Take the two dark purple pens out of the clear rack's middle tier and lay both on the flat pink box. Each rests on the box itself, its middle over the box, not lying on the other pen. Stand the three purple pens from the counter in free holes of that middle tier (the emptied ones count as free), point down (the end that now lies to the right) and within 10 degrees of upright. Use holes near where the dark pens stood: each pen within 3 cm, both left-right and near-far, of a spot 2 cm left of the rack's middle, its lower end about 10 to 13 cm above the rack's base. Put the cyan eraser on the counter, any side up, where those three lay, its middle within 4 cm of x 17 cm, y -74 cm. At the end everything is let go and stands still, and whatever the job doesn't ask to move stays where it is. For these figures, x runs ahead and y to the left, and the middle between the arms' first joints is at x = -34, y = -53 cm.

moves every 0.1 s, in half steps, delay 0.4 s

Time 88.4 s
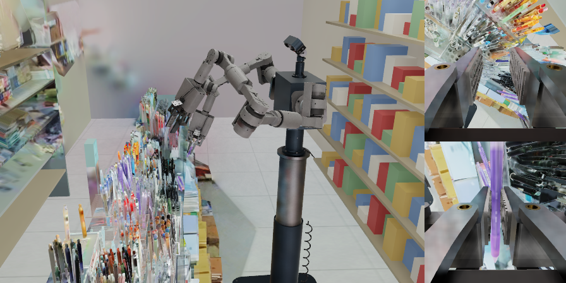C520 R472683707464593503407464511008e499625774 L458626626451586515447457573026e533588558

hold
hold
hold
L499508509502498499500e498504501
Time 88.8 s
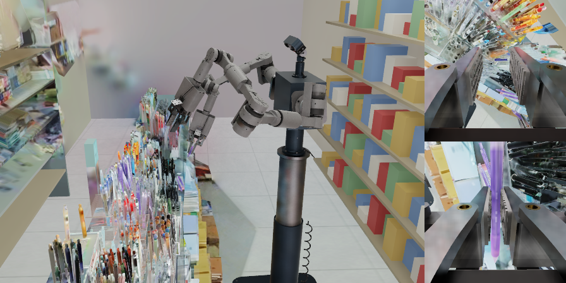C520 R473683706464593504407464511008e499624774 L458626626452586516447457573026e532588559

L495528532509494496500e490518506
L492556561519492493500e478536515
L494584588525488488500e470556523
L503606611532484483500e467572530
L516618629538480476500e468586534
L532622636542480471500e473598536
L546616639544480470500e484604536
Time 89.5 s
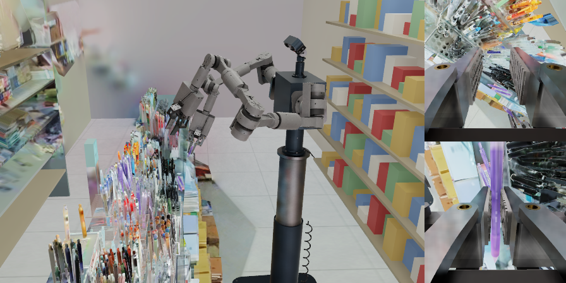C520 R472683706464593504408464511008e499624774 L457633635454586522441452565026e529593561

L556606631543478466500e492604535
L560590618538480466500e501596534
L557568600533482470500e507584529
L546548574525488477500e510566520
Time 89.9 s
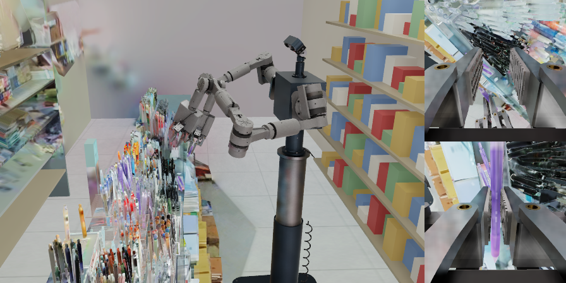C520 R472683706464593504408464511008e499624774 L460656663464584541424448539026e523610568

L530528544516494485500e509540512
L513512516506496493500e504516505
L501502504
hold
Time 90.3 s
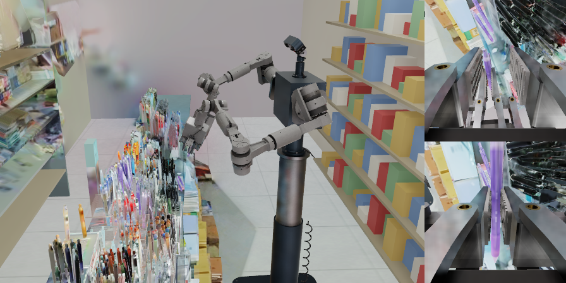C520 R472683706464593504408464511008e499624774 L471672686474577558410459514026e523628574

hold
hold
R504488488
R509476475
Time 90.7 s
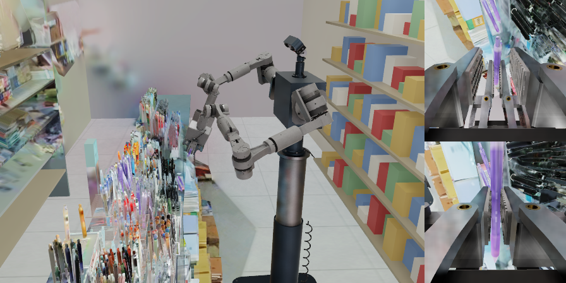C520 R472683706464593504408464511008e499624773 L474675690476575561408463510026e524633576

R512470470
R511472472
R509474475
R508476477e506462478
R506486487e502470488
R499494496
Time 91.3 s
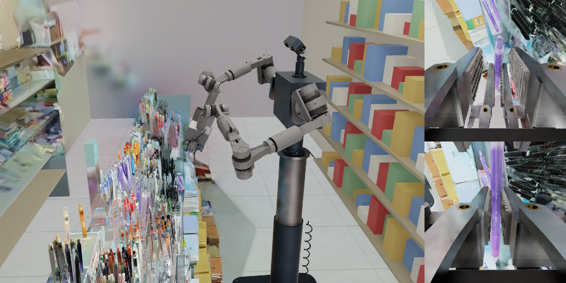C520 R473679702464593504408463512008e500620769 L474675690476575561408463510026e524633576

hold
hold
hold
hold
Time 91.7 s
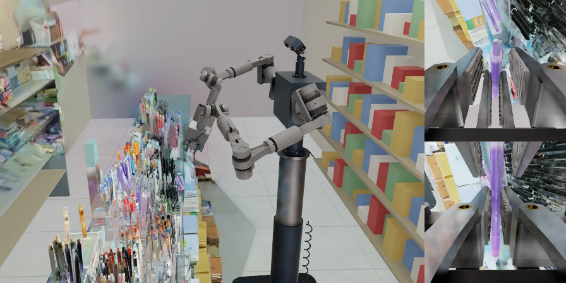C520 R475674698464593503408464511008e502615766 L474675690476575561408463510026e524633576

L500500500500500500480
L500500500500500500480
L500500500500500500488
L500500500
hold
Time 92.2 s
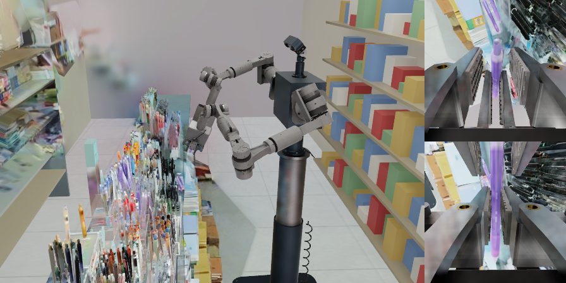C520 R475674698464593503408464511008e502615766 L474675690476575561408463510022e524633576

hold
hold
hold
hold
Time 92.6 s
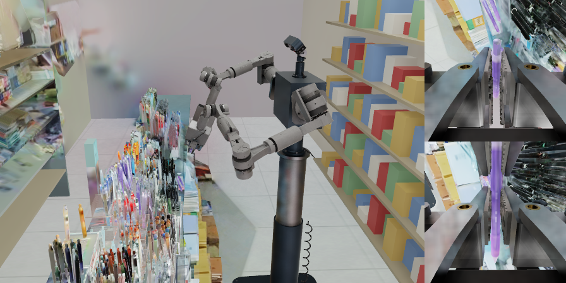C520 R475674698464593503407464511008e502615766 L474675690476575561408463510008e524633576

hold
R500500500500500500517
R500500500500500500517
R500500500502500499516
R500500500503498501505
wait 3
R507482502500500500537
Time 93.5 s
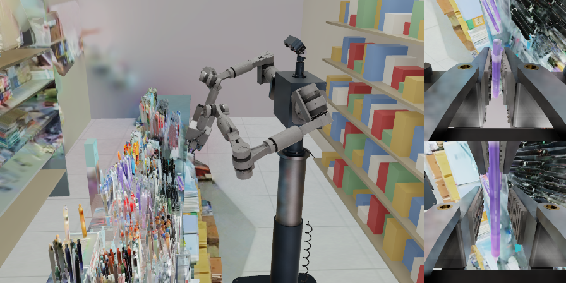C520 R475675699464593504408464512024e502615766 L474675690476575561408463510008e524633576

R514466503500500500537
R515454526500500500527
R518450551500500500508
R512450564
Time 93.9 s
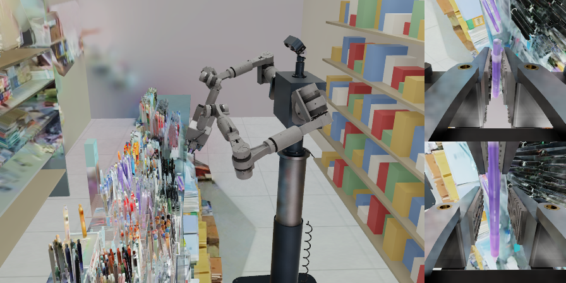C520 R475674699463593505408463512028e501614766 L474675690476575561408463510008e524633576

R511454567e467476552
R507466551e476478542
R502474538
R503486518
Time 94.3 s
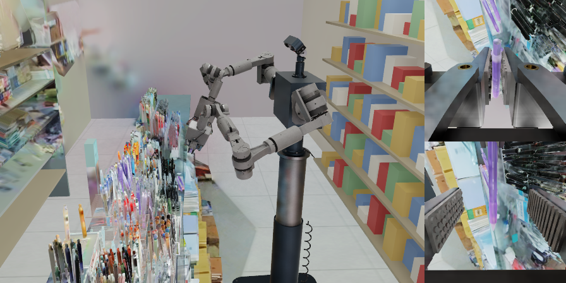C520 R479665706463593504408463511060e499611770 L474675690476575561408463510008e524633576

R500496504
hold
hold
L497500493499502503500e500496496
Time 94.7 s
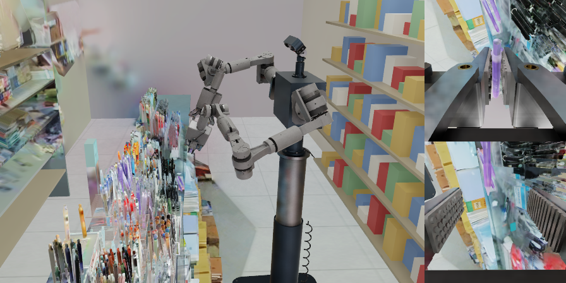C520 R481658715463593504408463511060e494608777 L474675690476575561408463510008e524633576

L488498475493506509500e503488486
L474496450485510521500e506476476
L462490425478512530500e511462463
L456486404469516536500e517452455
L452480384462520541500e523442448
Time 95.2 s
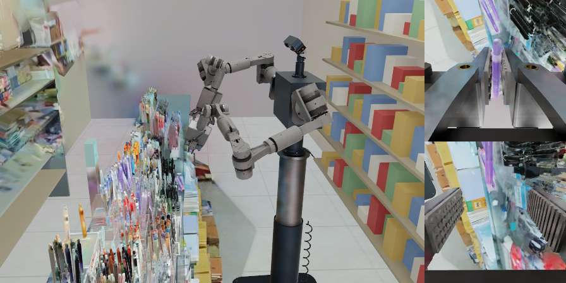C520 R481658715463593504408463511060e494608777 L473674689476575561409461512008e524632575

L450472367457524543500e531436443
L450464352450524543500e539432440
L454454346448524542500e546430441
L463448340444524539500e555430442
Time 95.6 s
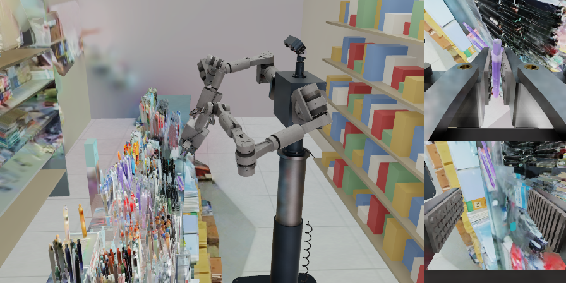C520 R481658715463593504408463511060e494608777 L465672672464579550422445531008e527624567

L471444339440522534500e560434446
L481442342441522530500e563438452
L491438351443520525500e568442454
L501442360445516519500e568448460
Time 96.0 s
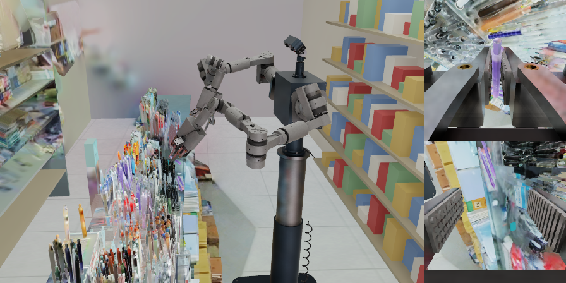C520 R481658715463593504408463511060e494608777 L455664641446579529451443565008e536610555

L505446377452514515500e565458468
L509452393459512512500e561466474
L513460413467508509500e550474480
L512472437474504506500e536480488
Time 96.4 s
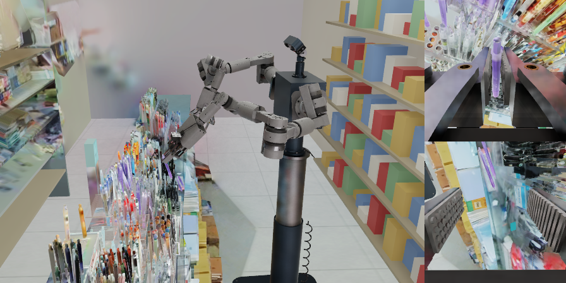C520 R481658715463593504408463511060e494608777 L452652609433574505474470592008e549598545

L508484465486502501500e519488495
L504494488e507496497
hold
hold
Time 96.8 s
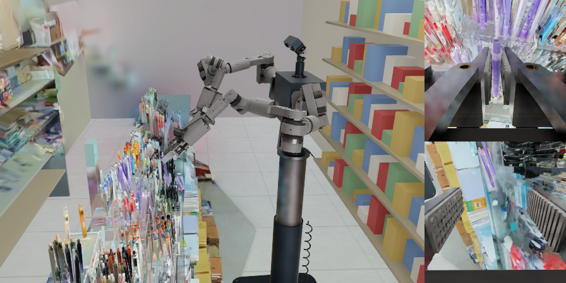C520 R481658715463593504408463511060e494608777 L454643588427568491483496598008e560591540

hold
hold
L488504498499500503500e500504500
L465516494501500508500e494512500
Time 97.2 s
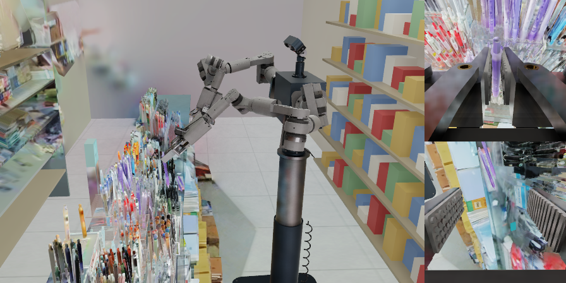C520 R481658715463593504408463511060e494608777 L455642586427567488484500599008e562590539

L444534490501502513500e490524502
L437554486499504513500e486534503
L444566490497506510500e486538503
L461566494496506506500e490534502
L480548497497506503500e494522502
L495524498e500510500
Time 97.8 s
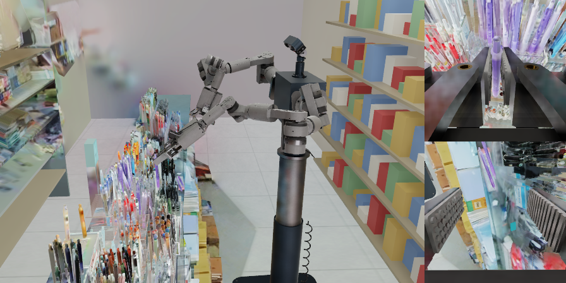C520 R481658715463593504408463511060e494608777 L446645585421561490486499599008e561593540

L499508498
hold
hold
hold
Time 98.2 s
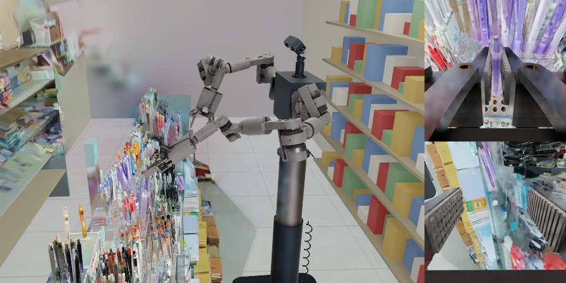C520 R481658715463593504408463511060e494608777 L438656584418557492490500600008e558599540

hold
L500512500e498504501
L500534500502498499500e496514501
L501542502e494518502
L503526501e498510501
L502506499
L500500500
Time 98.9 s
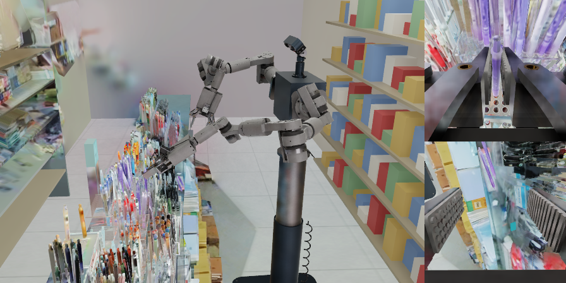C520 R481658715463593504408463511060e494608777 L438657584418557492490500599008e558599540

hold
hold
R499506503501498502500e499502503
R493520509506496504500e500506504
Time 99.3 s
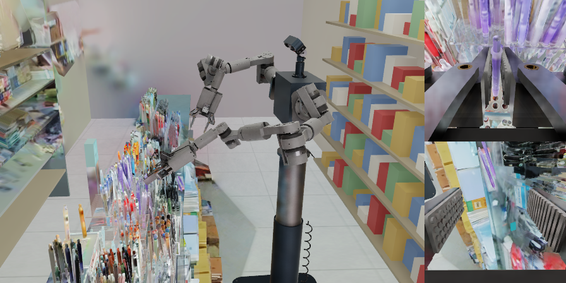C520 R481658715463593504408463511060e494608777 L438662584419558492489499599008e558601540

R485538521513494506500e500512504
R478556532519492510500e498516507
R472572543524488512500e497520510
R467584554531484514500e498524512
R463592564536482516500e499528513
R460596574539478517500e500530515
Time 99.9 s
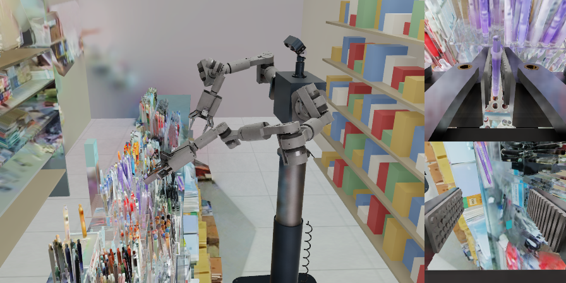C520 R479663719460591509409459506060e494610778 L438662584419558492489499599008e558601540

R458596583541474516500e497530520
R456592590545470517500e497530520
R456588595547468516500e499530520
R458584596546466514500e499530520
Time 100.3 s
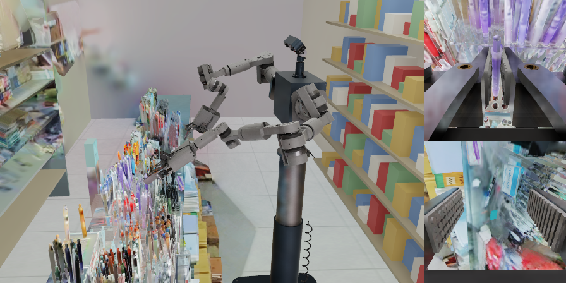C520 R471681731448582524415450484060e494614781 L438662584419558492489499599008e558601540

R459574593547464511500e499528520
R461566591549462509500e499526520
R464558587546464508500e500524517
R470552581543466507500e500522515
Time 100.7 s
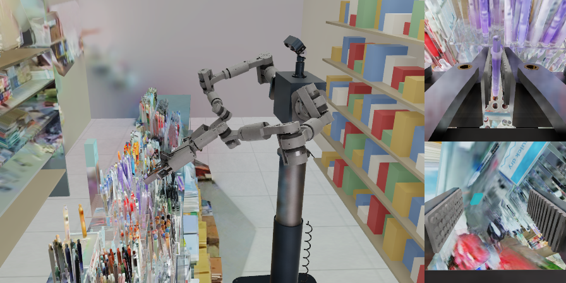C520 R461700749432565534428452449060e493621785 L438662584419558492489499599008e558601540

R472544571540466504500e501520514
R477538563537470502500e499516513
R480528553531474503500e500516511
R485522543526478501500e499510509
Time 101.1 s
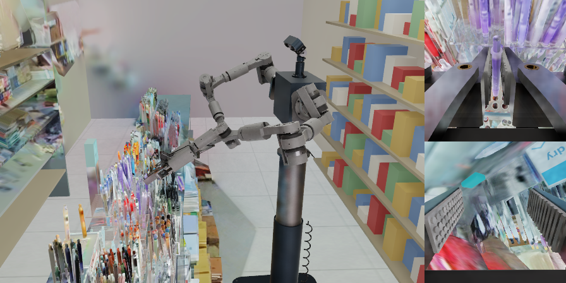C520 R453713768419548533450471419060e493626789 L438662584419558492489499599008e558601540

R488516530519484499500e500508506
R494510517511492500500e501506504
R498504507e502504499
hold
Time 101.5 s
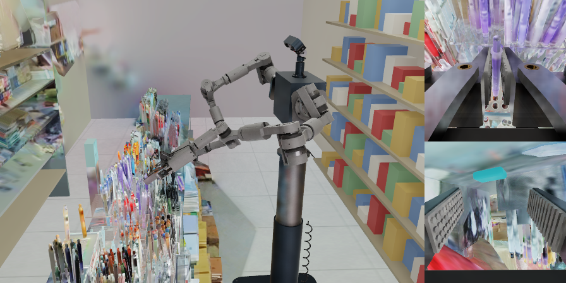C520 R448720780412539526469493405060e493629791 L438662584419558492489499599008e558601540

hold
hold
hold
R487504501 L500502500
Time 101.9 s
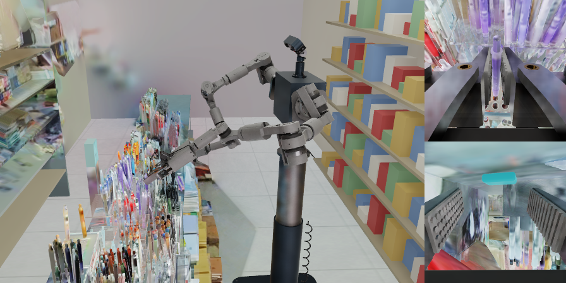C520 R447722783410537524474500403060e493630792 L438662584419558492489499599008e558601540

R477508502 L500504500
R474508504
R475508503 L502504499
R478506504
R480506504 L500504500
R482506503
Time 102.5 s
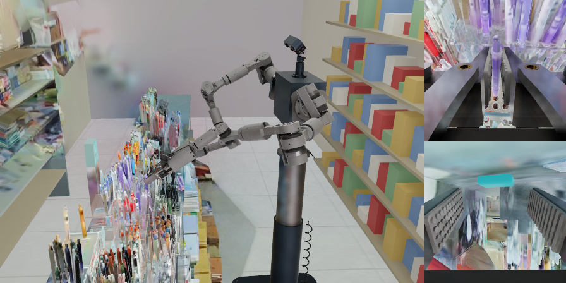C520 R444723783410538523475500403060e493630792 L438662584419557492489499599008e558601540

R484506502e499508513 L500502500
R486504501e500508515 L502502499
R491504504
R493504503 L500506500e502516499
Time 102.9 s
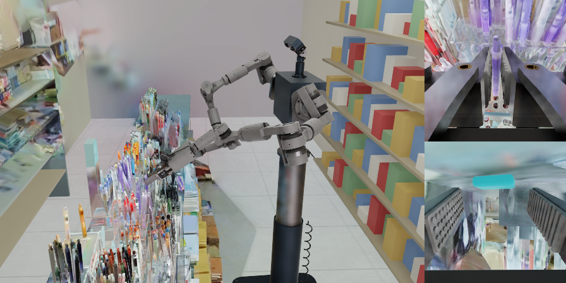C520 R440725783410538523475500403060e493630793 L438663584419557491489499599008e558602540

R491504504 L500512500e502520499
R491504504 L501514502
R493504503 L500512500
R494504502 L500510500
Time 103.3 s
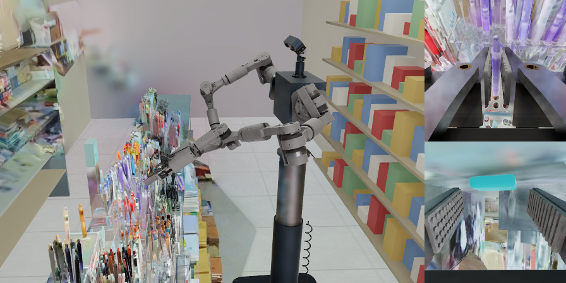C520 R437726784410537523475500403060e493631795 L438663584419557492489499599008e558602540

R494502502 L500508500
R494502502 L500508500
R494502502 L500508500
R496502501 L502508499
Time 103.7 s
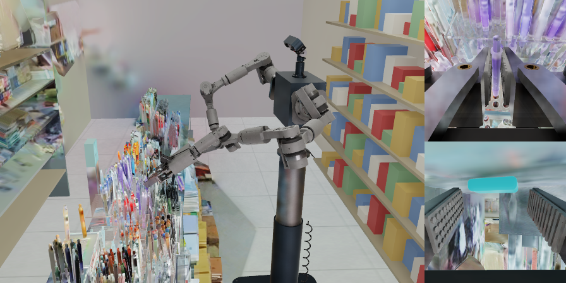C520 R435727784410537523475500403060e493632796 L438665584419557491489499599008e558605540

R498502501 L502506499
R496502501 L500506500
R496502501 L500506500
R496502501 L500506500e504516499
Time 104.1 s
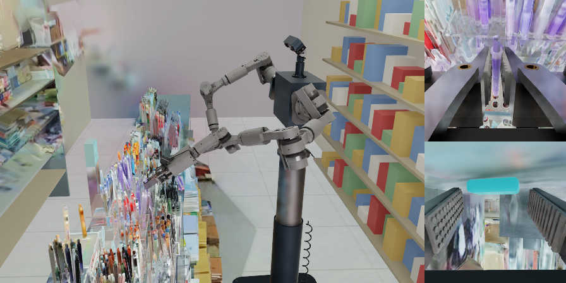C520 R434727785410537523475500403060e493632796 L438667584418557492489499599008e558606540

R496502501 L500504500e504516499
R496502501 L502506499
R496502501 L502506499
R496502501 L500506500
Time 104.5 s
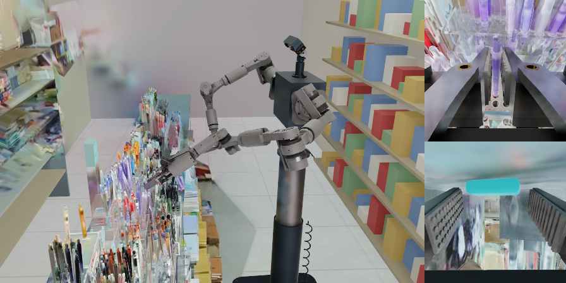C520 R434727785410537523475500403060e493632796 L438668584418557492489499599008e558606541

R496502501 L500506500
R496500500 L500506500
hold
hold
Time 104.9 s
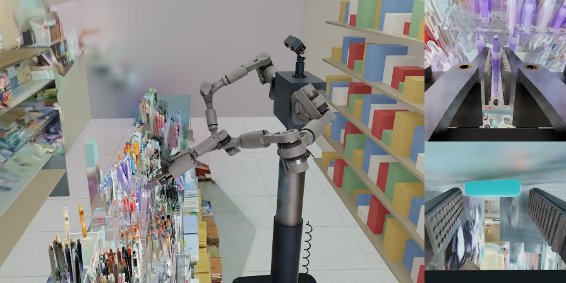C520 R433728785410537523475500403060e493632796 L438669584419557491489499599008e558608540

hold
hold
hold
R500502500498500501476 L502500499499500498511
